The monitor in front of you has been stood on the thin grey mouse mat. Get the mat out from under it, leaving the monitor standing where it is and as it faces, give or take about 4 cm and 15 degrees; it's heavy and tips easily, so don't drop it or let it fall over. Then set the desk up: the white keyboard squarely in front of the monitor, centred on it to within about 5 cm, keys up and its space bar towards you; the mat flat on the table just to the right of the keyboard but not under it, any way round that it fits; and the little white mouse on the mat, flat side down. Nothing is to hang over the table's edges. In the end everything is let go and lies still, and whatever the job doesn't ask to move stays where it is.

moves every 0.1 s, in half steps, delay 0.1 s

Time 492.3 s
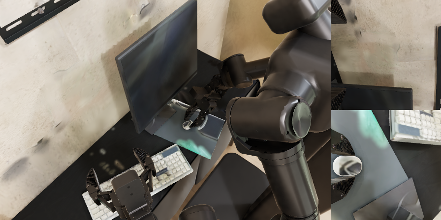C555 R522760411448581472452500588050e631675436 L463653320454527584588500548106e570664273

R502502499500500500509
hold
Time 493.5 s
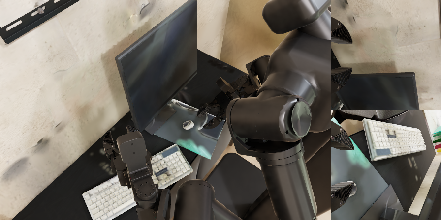C555 R536743400426557466468515594059e660668427 L466652339463535586593507537038e565661267

R580502459446536513500 L536500620498512511468
R577502461443534510500 L539498629501512513480
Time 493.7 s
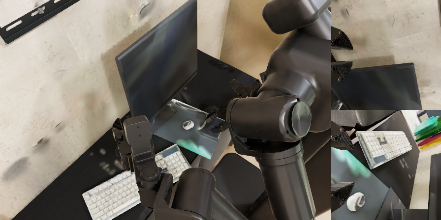C555 R544742395418546466479531593059e667665419 L469652350465535587594511534015e563662267

R567504472443534508500 L550494632509510511491e484504501
R563508476442532506500 L556488630515508509500e489504502
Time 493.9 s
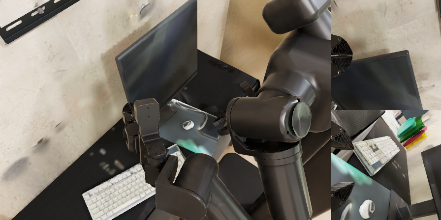C555 R550741391412534467487550586059e671663411 L472652362465532588594516532000e561663268

R556508484441530504500 L567488624519506504500
R555512489441530504500 L570484621524502501500
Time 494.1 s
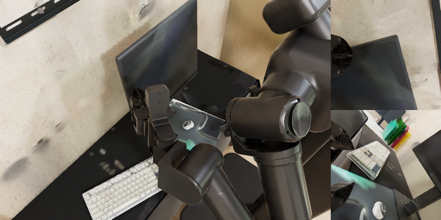C555 R557741388407523471496571570059e672662403 L478651377465525590593517532000e560664269

R548516493441530504500 L580472615530498495500
R546524497440528503500 L591464610536498489500e510510515
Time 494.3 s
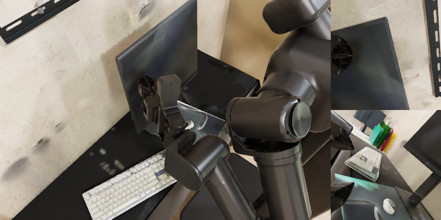C555 R562742388404515477501585553059e672662398 L484648388463516591593513535000e561666272

R537532503440526503500 L582460604533498489500e487516517
R531536508440526503500 L572468599526500488500
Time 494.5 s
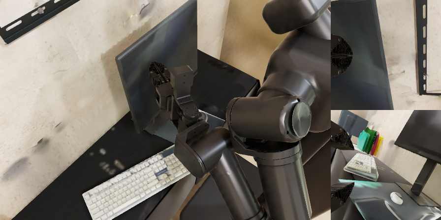C555 R565744387402511482503592538059e670663395 L490645396461508592592508539000e561667274

R519540514449524502500 L545468590517502494500
R510544515456520502500 L521476581508502497500
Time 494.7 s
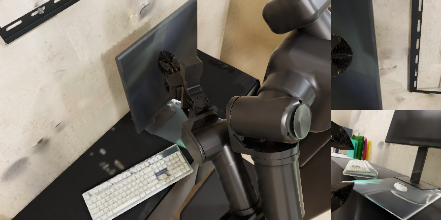C555 R568747388401507489505598517059e667665393 L495642405460502592592502540000e558671278

R489548512471512502500e448538512 L504480559
R471552511484506501500e438542518 L502480544e442522546
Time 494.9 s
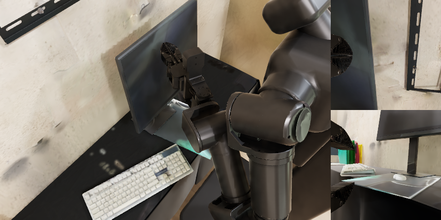C555 R569752389400505495505600503059e663668392 L497640412461501592592500539000e553675285

R461546506494502502500 L500490522e454508517
R461542501 L501496509
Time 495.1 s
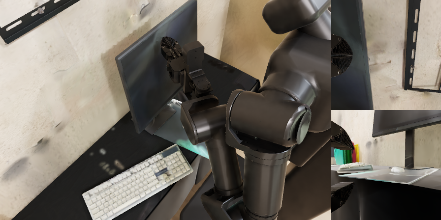C555 R567757390400505496505600499059e657672394 L497638416460500592592500540000e549677289

R467534500
R473526503
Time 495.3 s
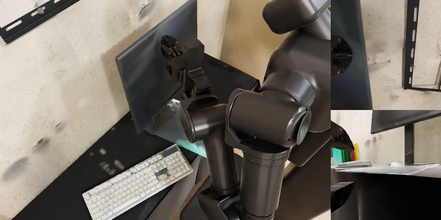C555 R563762389400505496505600497059e649676394 L497638416461500592592500539000e547677289

R485514502 Le487496494
R492504503 Le487496494
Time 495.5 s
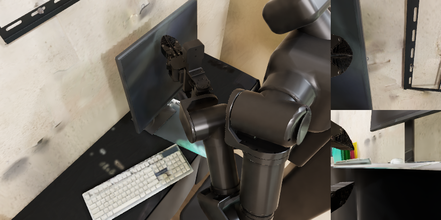C555 R561763390400505496505600498059e646677395 L497638416461500592592500539000e546677289

Re502502511
Re502500511
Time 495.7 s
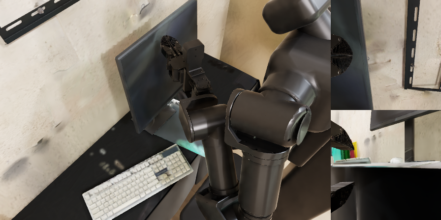C555 R561763390400504497504600497059e646677395 L497638416461500592592500539000e545677288

hold
hold
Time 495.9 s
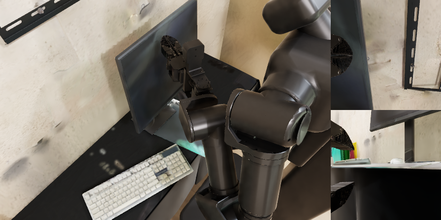C555 R561763389400504496504600498059e646677396 L497638416461500592592500539000e545677288

hold
hold
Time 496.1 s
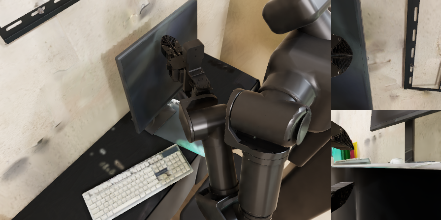C555 R561763390400504496504600498059e646677396 L497638417461500592592500539000e545677288

hold
hold
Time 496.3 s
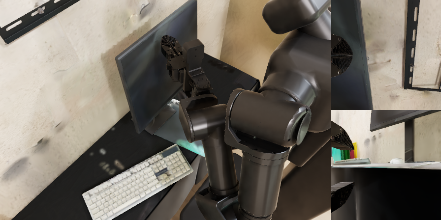C555 R560763389400504496504600498059e646677396 L497638417461500592592500539000e545677288

hold
hold
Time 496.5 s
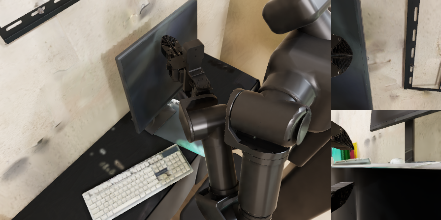C555 R561763390400504496504600498059e646677396 L497638417461500592592500539000e545677288

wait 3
R477502501500500500485 L495502508
R454504498500500500485 L490502518
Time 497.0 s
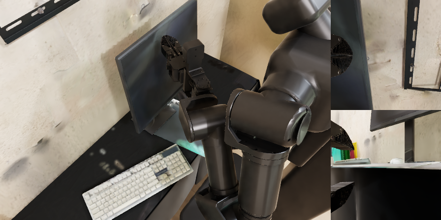C555 R560764390400505496505600498058e645678396 L497638417461500592592500539000e545677289

R440500498498500501477 L488500522
R442500494498498501484 L488500519
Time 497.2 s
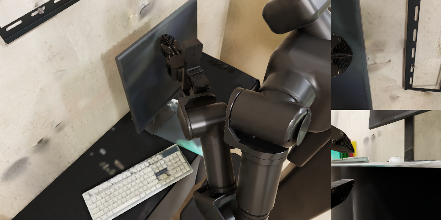C555 R554764390400505497505600498043e642679396 L495638419461500592592500539000e543678291

R455500496500498500483 L495500510e477500505
R464498495501500502489 L498502504e480496494
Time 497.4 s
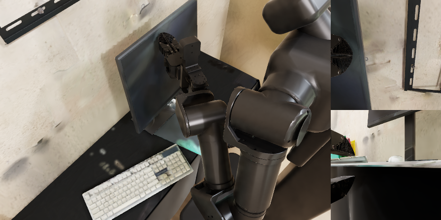C555 R550765390400505496505600498035e640679396 L495638420461500592592500539000e542678292

R481498496499500503468
R492498495498500501472e494502509
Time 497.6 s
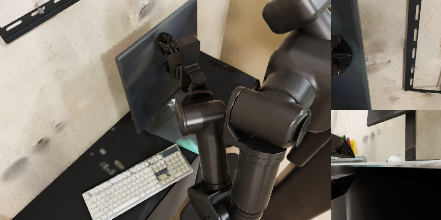C555 R548765390400505496505600498024e638680396 L494638421461500592592500539000e540678292

R498498497500500500481e504500510
R500498493
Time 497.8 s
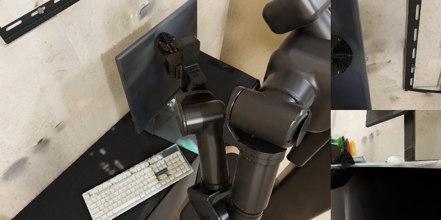C555 R547764390400505497505600498003e637680397 L494638421461500592592500539000e540678292

R501498494
R501498494
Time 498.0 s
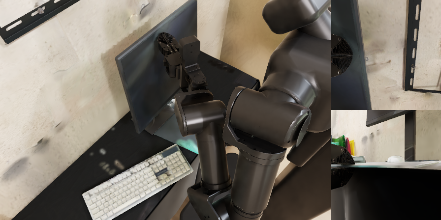C555 R547765390400505497505600498003e637680397 L494638421461500592592500539000e540678292

R500498496
R500498496
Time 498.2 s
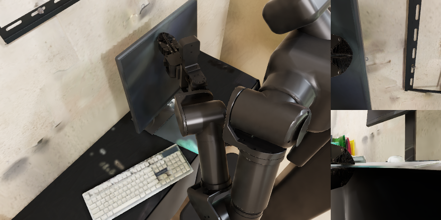C555 R547764390400505497505600498003e637680397 L494638421461500592592500539000e540678292

R500500496
R500500496
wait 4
L494500506
L488500510
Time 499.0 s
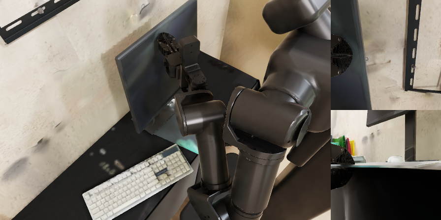C555 R547764390400505497505600498003e637680397 L494638421461500592592500539000e540678292

L480498517
L478496521
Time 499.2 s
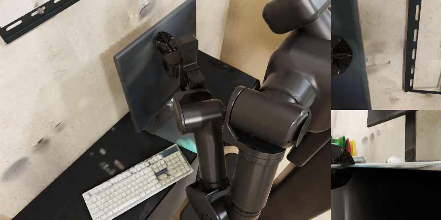C555 R547764390400504497504600498003e637680397 L493638422461500592592500539000e538678294

L473496522
L472496523e462500526
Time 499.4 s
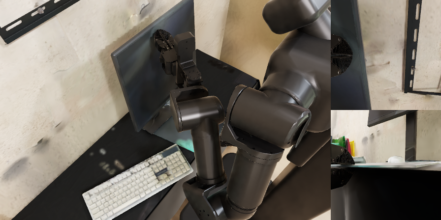C555 R547764390400504497504600498003e637680397 L491637424461500592592500539000e536679297

Re502502515 L472496523e461498525
R503502505e502502518 L469494522
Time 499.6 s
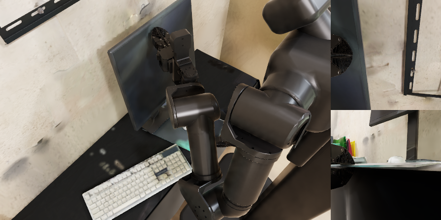C555 R546764389400504496504600498003e637680398 L489637426461500592592500539000e533679299

R503504505 L472496520
R502502506 L476496518
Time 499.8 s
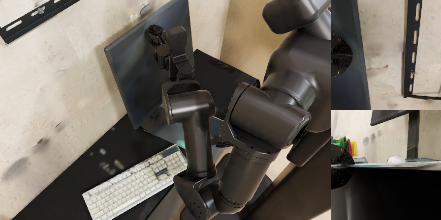C555 R547764389400504496504600498003e637680399 L486636429461500592592500539000e530679302

R512498500 L485498510
R525496494 L493498504
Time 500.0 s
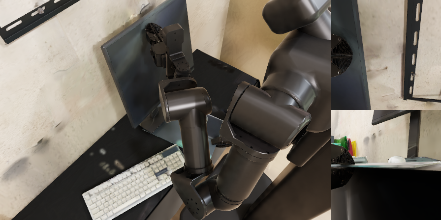C555 R547764389400504496504600498003e638680399 L484636430461500592592500539000e529679304

R548490482 Le484494494
R564488474499500498498 Le483494492
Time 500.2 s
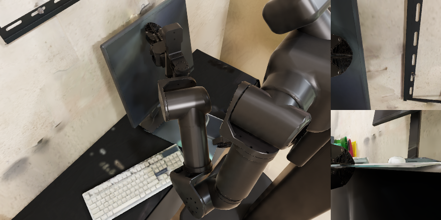C555 R550763387400504496504600498003e641679398 L484636430461500592592500539000e528678304

R581484467498500497498
R587482469497500495498
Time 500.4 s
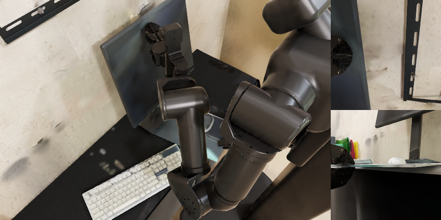C555 R557761384400505496505600498003e647677397 L484636430461500592592500539000e527678304

R592482473497500495498
R590484478497502495498
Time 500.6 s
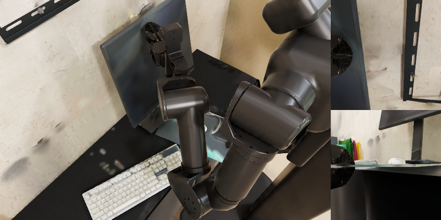C555 R564760382400506495506600497003e652675397 L484636431461500592592500539000e527678304

R577486484497502495498 L506504491
R566488489 L515506486
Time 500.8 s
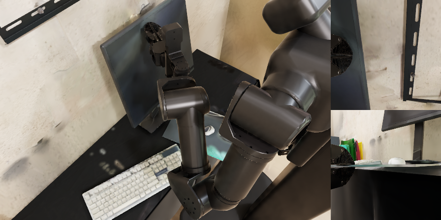C555 R572758380400508495508600496003e658672396 L484636430461500592592500539000e527678303

R545478514501504502498 L522508479
R529468534503506505498 L524508478
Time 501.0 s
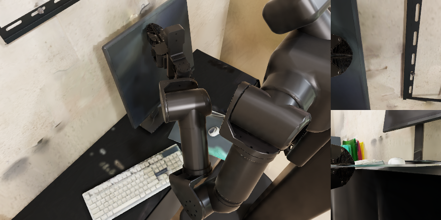C555 R579757379400508495509600496002e662669397 L486636428461499592592500539000e529678300

R519458552505506511498 L524508478
R518452555506506513498 L522508479e507490462
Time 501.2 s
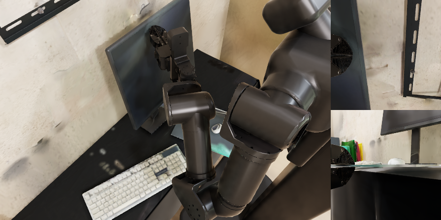C555 R581753383400505497505600497002e665667398 L489637426461499592592500539000e530677297

R514460545506506510498 L519508481e504490465
R511468533503504508498 L517508482
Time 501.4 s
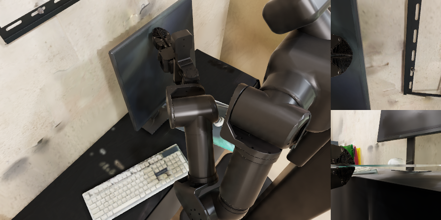C555 R582750387400503498503600499002e667666400 L490637425461499592592500539000e531677295

R505480518500504504498 L514506484
R502490511 L512504485
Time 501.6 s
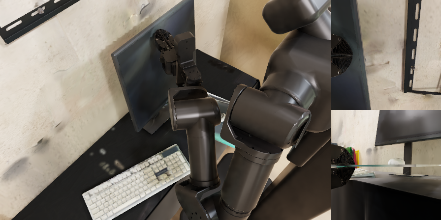C555 R583748389400501498501600500002e669665401 L492637423462499592592500538000e532676292

R499494503 L514504484
R498496504 L514504481
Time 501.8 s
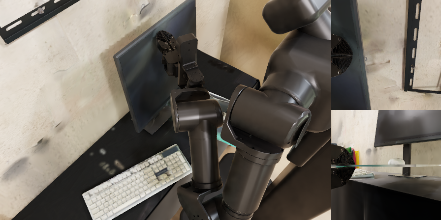C555 R584747390400501499501600500002e669665401 L494638422462500592592500538000e533676290

R498496504 L516502480
R498496504 L518500479e500484467
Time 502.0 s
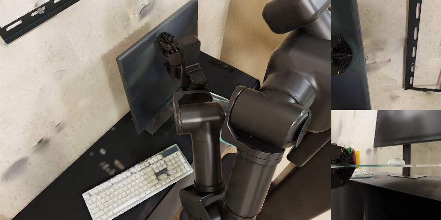C555 R584748390400501499501600500002e669665401 L495639420461500592592500539000e534674287

R498494501 L516496488e494488475
R499496503 L511498495
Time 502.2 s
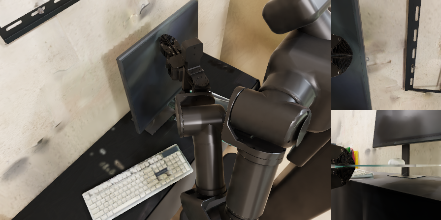C555 R583747390400501500501600500002e669665401 L496639418460500592592501540000e534673285

L506498498
L504496500
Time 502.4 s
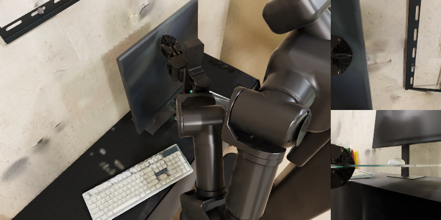C555 R583747390400500500500600500002e669665401 L497639418460500592592501540000e534673284

L506496501
L504496500
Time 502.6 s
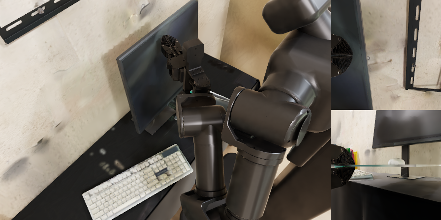C555 R583747390400500500500600500002e669665401 L497639418461500592592500539000e534673284

L503498501
hold
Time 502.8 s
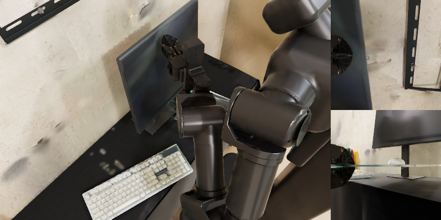C555 R583747390400500500500600500002e669665401 L497638418461500592592500539000e534673284

hold
R500500519 L505514471
R500500540500502500498 L506528439
R498502572500506500498 L519576436482512513520
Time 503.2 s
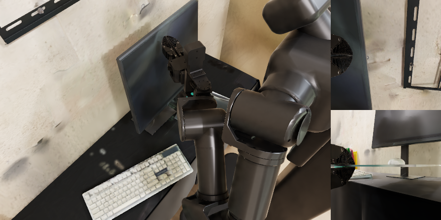C555 R584747392400501500501600500002e669664403 L498639414461498592592500539000e536670278

R497502592499508498499 L532612449468522528520
R498502613499508498498 L535632466459528536540
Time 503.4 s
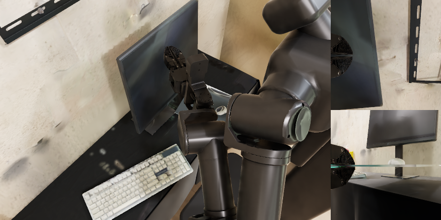C555 R584747400400501503501600499002e670664406 L501646409467502594594509533008e537661267

R497500623499508498498 L538632474457534537532
R496500628501508497498 L535626473456536539540
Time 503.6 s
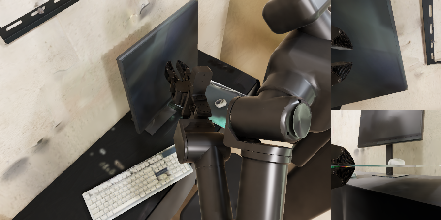C555 R584748415400502506502600498002e670663412 L506662405479515597594530516036e531650259

R498500627501508497498 L533624470456536539534
R497500625499508498498e491500534 L534620464458538538537
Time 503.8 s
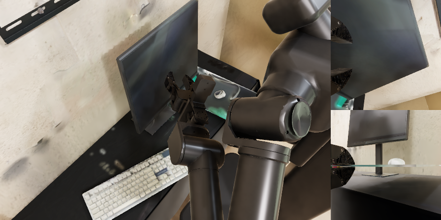C555 R584748427400503509503600498002e670663416 L509674402488527596589545498059e523643257

R499502626501508497499e487504532 L534620460457540537524
R497508615500508496499 L530616455459540536516e450464510
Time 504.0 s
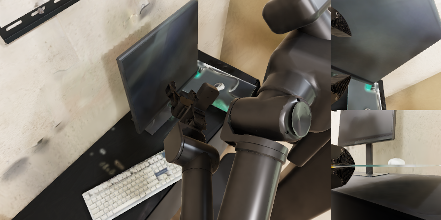C555 R584748436401503511503600497002e669663419 L512683399496537593583553483074e518639257

R494514599500508496498 L527614450459540536508e463480512
R489526564497504495498 L525612442458540534500
